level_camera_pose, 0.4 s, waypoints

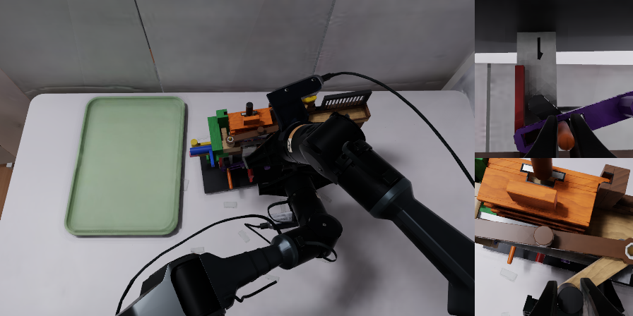R 73 608 305, -20 87 45, 91 0 41, 13. L 113 773 337, -15 50 86, -99 0 -17, 8. Camera 864, 0 91 41, 100 0 0
R518652326480587545591500541013 L528693334485550586401500483008

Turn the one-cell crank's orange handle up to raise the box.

R518652326480587545591500541000 L532691334489548587401500487005
